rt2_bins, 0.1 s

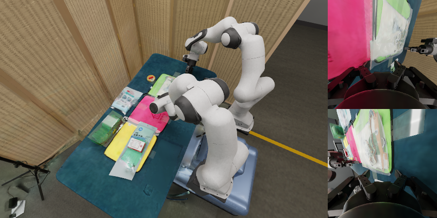R 480 -404 51, -12 70 -70, -5 -71 -70, 79. L 446 -109 53, -6 -75 -66, 15 -66 74, 78. Camera 149 535 1051, 28 -46 -84, -85 -52 0

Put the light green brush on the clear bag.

0 128 128 128 128 128 128 17 128 128 128 128 128 128 19
